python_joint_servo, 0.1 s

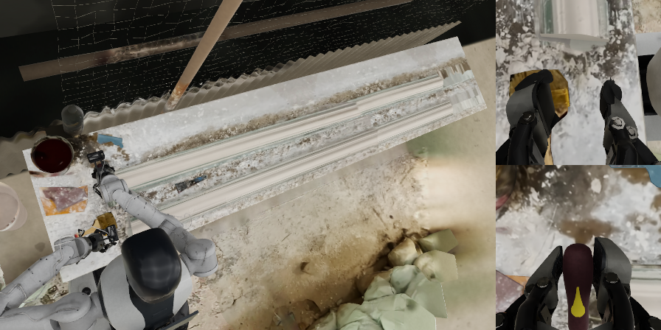R joints -53 -94 55 -88 -94 34 83, 527 -27 88, 60 1 -80, 2 -100 0, 28. L joints 45 -27 -19 -134 40 -25 -35, 204 30 114, -5 -74 -67, -100 5 1, 43. Camera 210 155 1956, 5 -43 -90, -36 -85 39
right.servo_j([-0.917, -1.635, 0.959, -1.534, -1.647, 0.597, 1.446])
right.gripper.move(0.028)
left.servo_j([0.781, -0.475, -0.337, -2.342, 0.697, -0.434, -0.602])
left.gripper.move(0.043)

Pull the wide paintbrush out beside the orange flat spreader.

right.servo_j([-0.859, -1.690, 0.969, -1.407, -1.620, 0.590, 1.434])
right.gripper.move(0.000)
left.servo_j([0.782, -0.403, -0.392, -2.342, 0.665, -0.496, -0.571])
left.gripper.move(0.046)
